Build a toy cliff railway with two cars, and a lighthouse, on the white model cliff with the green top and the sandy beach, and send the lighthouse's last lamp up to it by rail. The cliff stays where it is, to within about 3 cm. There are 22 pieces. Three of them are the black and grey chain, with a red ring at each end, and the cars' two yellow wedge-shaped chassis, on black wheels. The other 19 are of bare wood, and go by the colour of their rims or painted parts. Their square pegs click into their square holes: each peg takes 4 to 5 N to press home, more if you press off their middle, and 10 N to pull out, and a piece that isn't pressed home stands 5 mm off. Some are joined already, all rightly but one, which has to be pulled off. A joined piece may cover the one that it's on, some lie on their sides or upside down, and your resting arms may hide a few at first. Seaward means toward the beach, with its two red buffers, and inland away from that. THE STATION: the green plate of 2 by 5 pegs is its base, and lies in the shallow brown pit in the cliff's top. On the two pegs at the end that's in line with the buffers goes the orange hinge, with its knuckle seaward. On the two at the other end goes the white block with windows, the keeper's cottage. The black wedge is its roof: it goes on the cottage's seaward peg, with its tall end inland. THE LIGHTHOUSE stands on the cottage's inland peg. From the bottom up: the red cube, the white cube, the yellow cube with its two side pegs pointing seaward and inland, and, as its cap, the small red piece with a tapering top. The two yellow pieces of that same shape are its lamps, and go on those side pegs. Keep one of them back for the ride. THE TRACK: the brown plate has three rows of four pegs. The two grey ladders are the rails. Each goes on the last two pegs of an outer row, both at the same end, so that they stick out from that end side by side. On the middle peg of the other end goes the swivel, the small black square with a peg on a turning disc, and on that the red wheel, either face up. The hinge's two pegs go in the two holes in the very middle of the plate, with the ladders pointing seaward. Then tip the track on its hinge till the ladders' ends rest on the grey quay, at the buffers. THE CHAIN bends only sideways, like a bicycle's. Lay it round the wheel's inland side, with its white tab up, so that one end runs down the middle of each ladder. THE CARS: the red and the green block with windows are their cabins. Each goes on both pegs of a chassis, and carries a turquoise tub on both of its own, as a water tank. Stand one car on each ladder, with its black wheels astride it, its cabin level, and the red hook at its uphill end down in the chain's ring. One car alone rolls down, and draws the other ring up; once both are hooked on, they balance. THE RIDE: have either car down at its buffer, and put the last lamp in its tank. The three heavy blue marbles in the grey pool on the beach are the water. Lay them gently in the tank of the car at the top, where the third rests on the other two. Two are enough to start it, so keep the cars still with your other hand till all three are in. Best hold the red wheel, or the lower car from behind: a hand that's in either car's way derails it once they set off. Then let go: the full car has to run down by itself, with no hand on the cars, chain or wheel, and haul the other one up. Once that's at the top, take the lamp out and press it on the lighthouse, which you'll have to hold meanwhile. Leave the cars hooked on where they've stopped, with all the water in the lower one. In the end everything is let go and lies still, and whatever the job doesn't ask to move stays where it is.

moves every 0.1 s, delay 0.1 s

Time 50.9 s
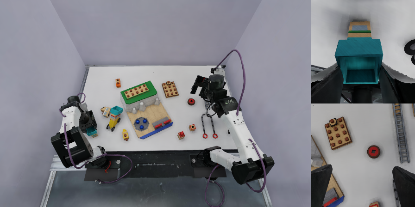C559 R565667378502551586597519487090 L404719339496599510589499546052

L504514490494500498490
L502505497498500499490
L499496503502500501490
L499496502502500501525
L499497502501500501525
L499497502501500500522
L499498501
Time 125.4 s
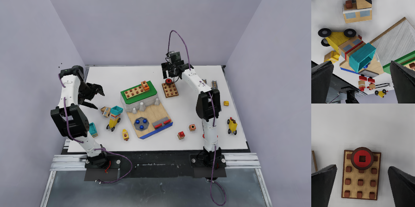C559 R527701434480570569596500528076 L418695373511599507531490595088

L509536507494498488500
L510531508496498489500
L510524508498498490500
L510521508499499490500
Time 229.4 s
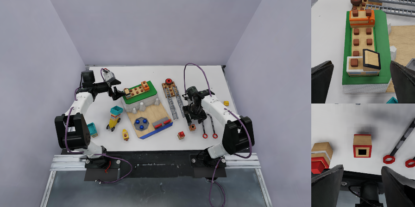C559 R560713347501600503597498524056 L454683392587525542543502410088

R501505491495500500500
R501505491495500499500
R501505491495500499500
R501505491495500499500
R501505491495501499500
R501505491495501499500
R501505492495501499500
R501505493496500500500
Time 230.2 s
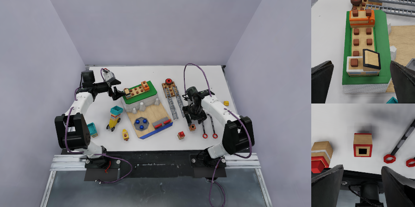C559 R560713346501600503597499524056 L454683392587525542543502410088

R501505493496500500500
R501505493496500500500
R500504494496500500500
R500503495496500500500
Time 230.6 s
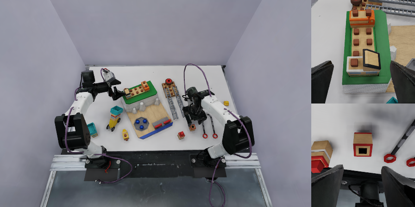C559 R560713346501600502597499524056 L454683392587525542543502410088

R500503495497500500500
R501505495497500499500
R501507496497500499500
R501513495497500499500
R502518496
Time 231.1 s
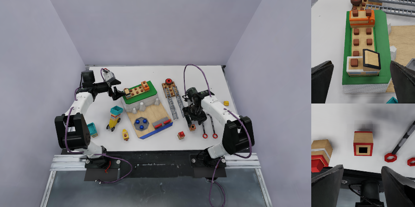C559 R560714345501600500597499524056 L454683392587525542543502410088

R501524497
R501527500
R500526503
R499524505
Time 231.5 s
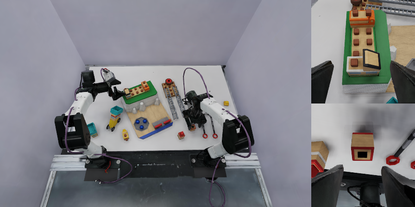C559 R561720342502600498597499524056 L454683392587525542543502410088

R498517506
R498516506
R499514505
R499515503
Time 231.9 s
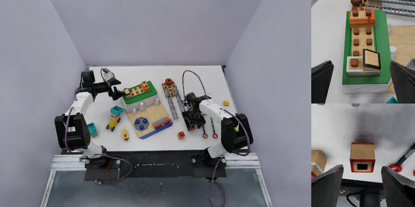C559 R561724343502600498597499524056 L454683392587525542543502410088

R500512502
R500512502
R499512503
R500512502
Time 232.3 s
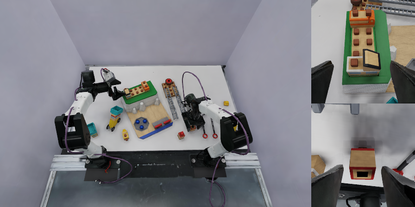C559 R561726343501600499597499524056 L454683392587525542543502410088

R500511502
R500510502
R500508502
R500507501
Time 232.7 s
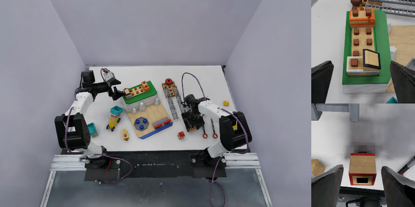C559 R561728343501600499597499524056 L454683392587525542543502410088

R500505500
R500505500
R500504500
R500503500
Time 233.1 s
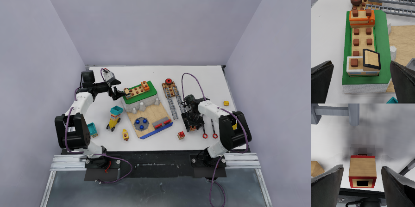C559 R561729343501600499597499524056 L454683392587525542543502410088

R500503500
R500503500
R500503500
R500503500
R500503500
R500503500
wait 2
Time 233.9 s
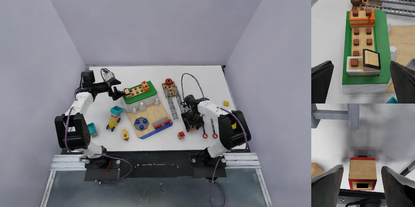C559 R561730344501600499597499524056 L454683392587525542543502410088

hold
hold
R501500499500500500462 L502496499498500499466
R501500499500500500462 L503493497497500499466
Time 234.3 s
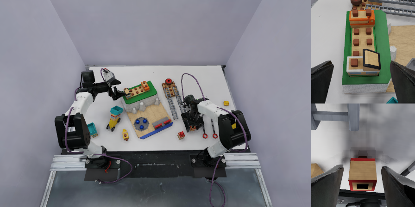C559 R561730344501600499597499524051 L454683392587525542543502410084

R500497500500500500472 L508481493492501497475
R500493500500500500488 L512469489488502495500
R500487500500500500488 L517457486485503493500
R500480500500500500488 L521453481483504492500
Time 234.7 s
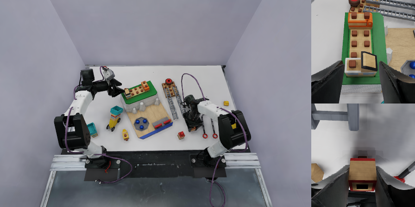C559 R561730344501600499597499524031 L454680392587526541544497410055

R500476500 L521459478481504492500
R497464504504499501490 L525460472478504491500
R494456506507497502490 L530461467475505490500
R490452507511494503490 L536470461474505489500
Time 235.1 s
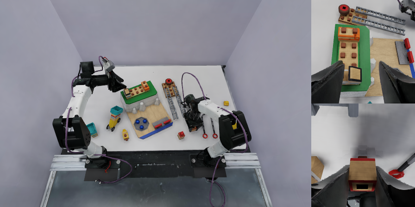C559 R561726343502600497597499524031 L460667389590526536541480411055

R488453506514492503490 L539476458474506489500
R488463503512492503490 L531484464478504490500
R487467502513491503490 L531493464479504491500
R487469505514490503490 L531504465479503491500
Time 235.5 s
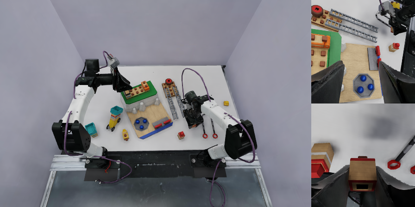C559 R558716344498600507596500529031 L470660380593525527535460415055

R485469507515490504490 L533507467480503492500
R484466509518489504490 L535504468482503492500
R483464510519489505490 L535500471484502492500
R483465511519489505490 L531501475486501492500
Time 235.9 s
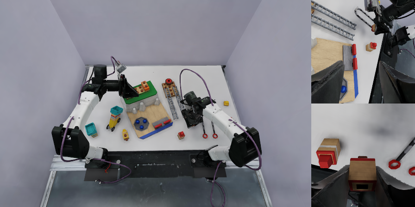C559 R555711343494598517593500538031 L480663368596523517528440425055

R482464512520489506490 L532502475485500492500
R481463514521489507490 L532502477485499492500
R482464515521490507490 L530501480487499493500
R480462516522489509490 L531500479487499493500
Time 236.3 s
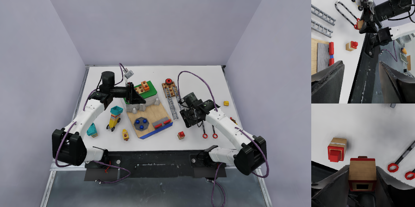C559 R551705343487595528588499547031 L490666358598519510521427435055

R479460516523489510490 L532499480486498493500
R479462516521490509490 L528500482488498493500
R476459515522488511490 L529500484485498492500
R474456515523487513490 L528499487484498491500
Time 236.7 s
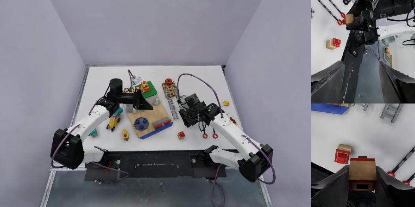C559 R547699344478589539583497555031 L499668350599516504515416447055

R471454515525485515490 L526499493481499490500
R469452514527484518490 L522500500479499489500
R467457512526483519490 L516501511477499489500
R467464511524482519490 L511500515477499489500
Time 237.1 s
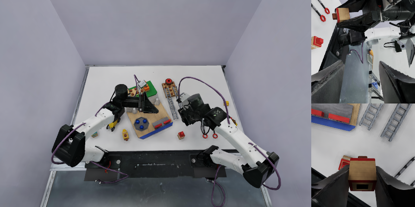C559 R542690346463578551577494563031 L505670347600509500508407465055

R466471509523482519490 L508496513481501489500
R465471509522481519490 L505493510484502489500
R465469509523481521490 L502492505489502491500
R465464509524481522490 L500493503493501493500
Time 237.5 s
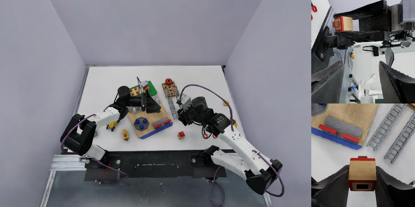C559 R535687348446563556568494573031 L509671351600501499501401486055

R465463508524481524490 L499494502496500495500
R467461509523482524490 L499497502499500497500
R468459508523482525490 L499501502
R469459507522483524490 L499503502
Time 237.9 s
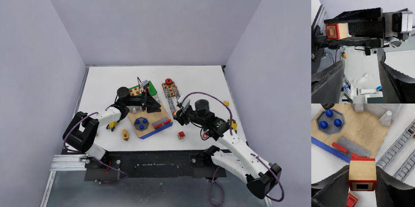C559 R528685349428544554557494582031 L509669351600497497496401490055

R475461504519486520490 L499503503
R478461502518487519490 L499503503
R481462502516489517490 L499503504
R483468502514490516490 L499503504
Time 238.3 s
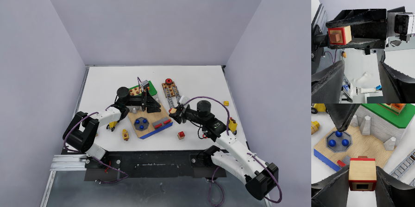C559 R522680350417527549549492587031 L509669350600497496496401490055

R486472501511492514490 L499503503
R487473501510492513490 L500503503
R488473500510493513490 L500503503
R489474500510493513490 L500503503
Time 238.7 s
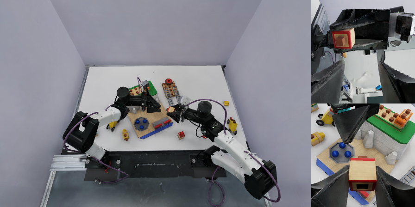C559 R519678351412516544543491590031 L509669350600497496496401490055

R491477499509494511490 L500503503
R493477500508495510490 L500503503
R495477500507497508490 L500504503
R496480499506498507490 L500504503
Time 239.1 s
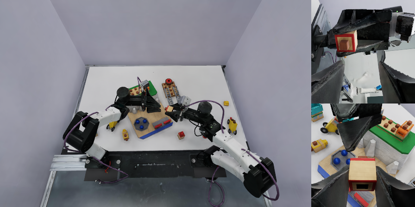C559 R517676351409509541540490591031 L509669350600496496496401490055

R498483499504498506490 L499503503
R498486499504499505490 L499501502
R498486499504499504490
R499487499503499504490
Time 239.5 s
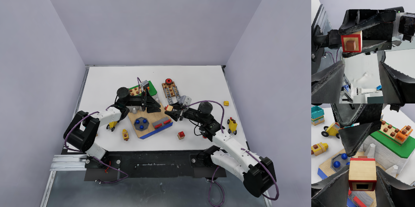C559 R516674351409506540539489591031 L509670351600496497496401490055

R499487499503499504490
R499487499503499504490
R499487499503499504490
R499487499503499504490
R499487499503499504490
R499488500503500503490
R500491500503500502490
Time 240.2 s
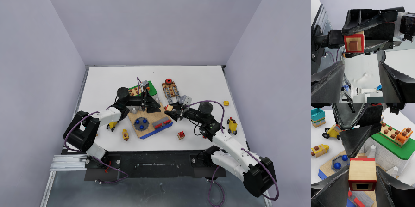C559 R516674351408505540539490592031 L508670351600496497496401490055

R500493500
R500494500
R500495500
R500495500
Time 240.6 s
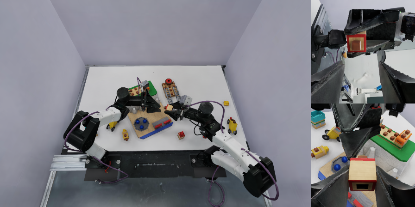C559 R516672351408503539539489591031 L508670351600496497496401490055

R500495500
R500495500
R500495500
R500495500
R500495500
R500495500
R500495500
R500495500
R500498500 L502500500
R500501500500500500490 L505501500
L510502500500498500500
L515503499
L519503499
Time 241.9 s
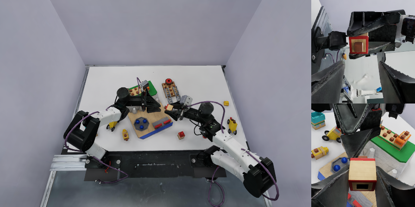C559 R516672351408502539539489591031 L509670352600496499496401491055

L521503498
L516501500
L515497501503499500500
L514493501504499499500
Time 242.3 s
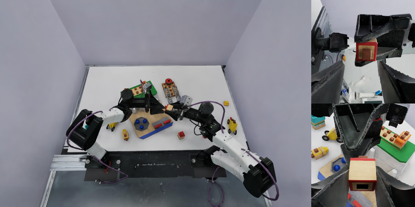C559 R516672351408502539539489591031 L513673351600498500498400494055

L514491501505500499500
L515492501504501499500
L515492501504501500500
L514493501503501500500
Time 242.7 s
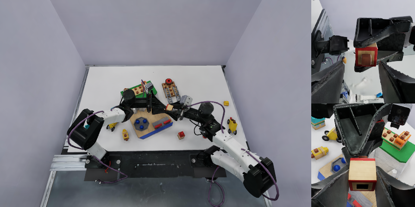C559 R516672351408502539539489591031 L515673351600497501497400492055

L512493500503501500500
L511494500503501500500
L509494500
L508494500503501500500
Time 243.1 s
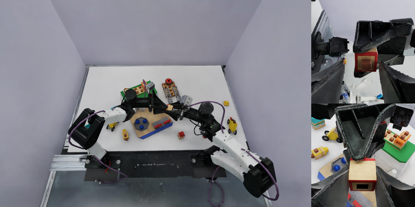C559 R516672351408502539539488591031 L518673351600497501498400492055

L507494500503501499500
L506493500503501499500
L506493499503502499500
L506492499503502499500
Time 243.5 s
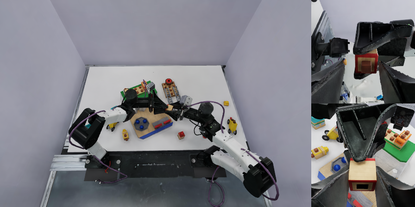C559 R516672351408503539539489591031 L518673352600498502498400493055

L506492498503502499500
L506492498504502499500
L506492498504502499500
L506492498504502499500
L506492498504502499500
L506492498503502499500
L505493499503502499500
L503497499
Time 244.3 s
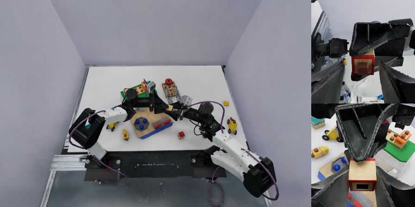C559 R516672351408503539539489591031 L519672351600497501497400491054

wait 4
L502499498500502499500
L503498497499503498500
L502498497499503498500
L501496497500502498500
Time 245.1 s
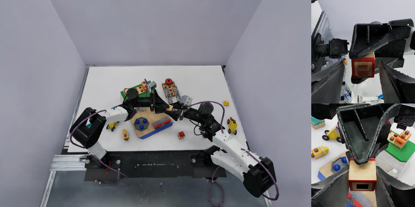C559 R516672351408503539539489591031 L520672352600497500497400491054

L500493497
L499493497
L499493497
L499493497
L499493497
L499493497
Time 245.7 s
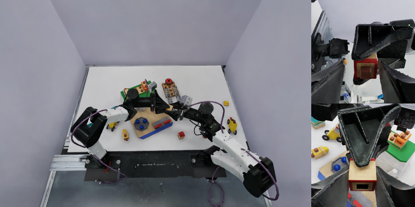C559 R516672351408503539539489591031 L520673352600497500497400491054

L499494497
L499495497
L499496498
L500497498
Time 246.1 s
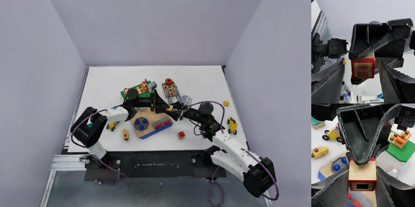C559 R516672351408503539539489591031 L520672351600496500496401491054

L500497498
L500497498
L500497498
L500497498
L499498499
L499498499
L499498499
L499498499
L499498499
L499498499
L499498499
L500498500
L500498500
L500498499500501499500
L499497498499502498500
L499498498499502498500
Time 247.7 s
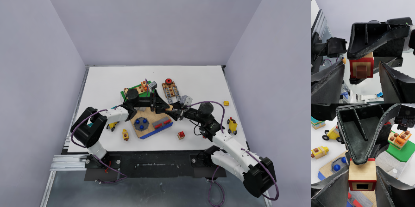C559 R516672351408503539539489591031 L520671351600495498495401491054

hold
L500502500
L501504501
L501505502
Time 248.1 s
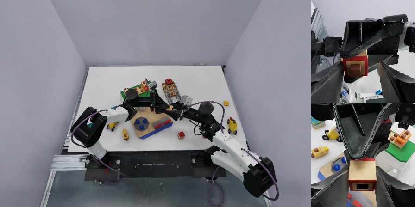C559 R516672351408503539539489591031 L520669350600493497493401491054

L501505502
L501505502
L501506502
L501506502
L501505502
L501506502
L501506502
L501506502
L501506502
L501506502
L501506502
L501505502
L500503501
hold
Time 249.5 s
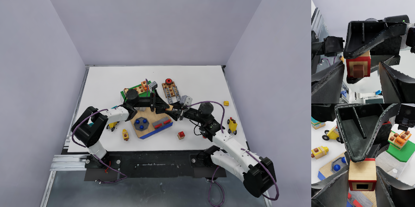C559 R516672351408503539539489591031 L520670350600493497493401492054

hold
hold
L500501501500499500464
L500501501500500500464
L500501501500499500474
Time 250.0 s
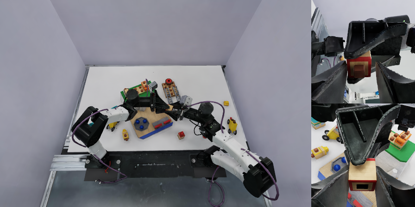C559 R516672351408503539539489591031 L520671350600493497493401492045

R500502500 L500499500500500499488
R500502501 L499499500500500499488
R500502501 L500499500500500499488
R500502501
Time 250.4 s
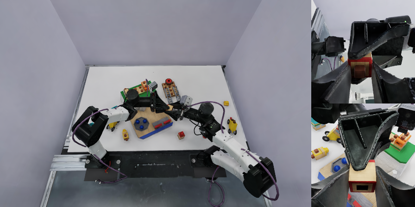C559 R516672351408502539539488591031 L520671350600494497493401492031

hold
hold
hold
hold
hold
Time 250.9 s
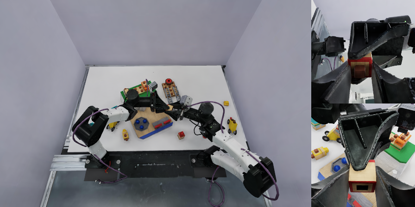C559 R516672351408502539539489591031 L520671351600493497493401492031

L499498499
L499498499
L499498499
L499498499
L499498499
L499498499
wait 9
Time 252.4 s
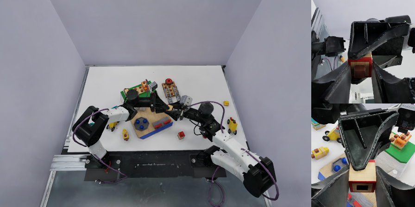C559 R515672351408502539539489592031 L520671350600493497493401492031

hold
R501500500499500500522
R501501500499500500522
R500501500500500500519
R500497500
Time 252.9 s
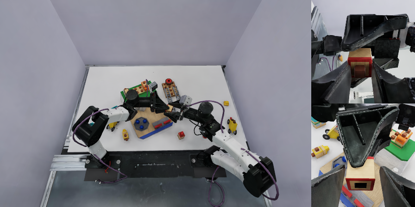C559 R516674351408505539539491592051 L520670350600492496492401492031

R500491500504500502500 L501504502
R500489500505500503500 L501505502
R500488500505500503500 L501506502
R499487501506500503500 L501506502
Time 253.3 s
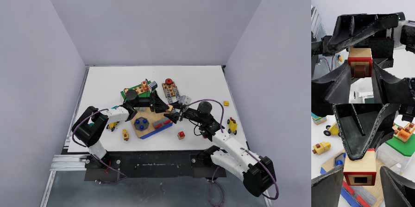C559 R516676351408507539539493592052 L520669350600491495491401492031

R499487501506500503500 L501506502
R499486501506500503500 L501506502
R500486501506500503500 L501506502
R500486501506500504500 L501505502
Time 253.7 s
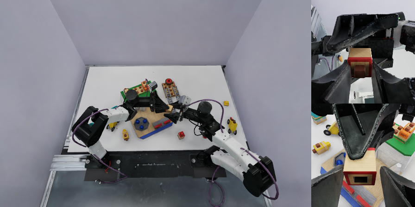C559 R516676351408508539539493592052 L520669350600491495491401491031

R500485501506500504500 L501505502
R499485501506500504500 L501505502
R499485501506500504500 L501504502
R499485501506500504500 L501503502
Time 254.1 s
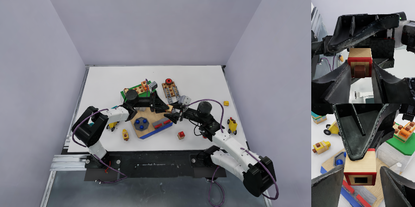C559 R516676351408508539539493592052 L520670350600492496492401491031

R499485501506500504500 L501503502
R499485501506500504500 L501503502
R499485501506500504500 L501503502
R499486501506500504500 L501503502
R500489500505500503500 L501503501
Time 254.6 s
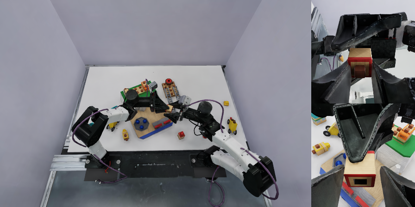C559 R516675351408507539539492592052 L520670350600492496492401491031

R500491500503500502500 L501502501
R500493499503500502500 L501501501
R500494499
R500494499
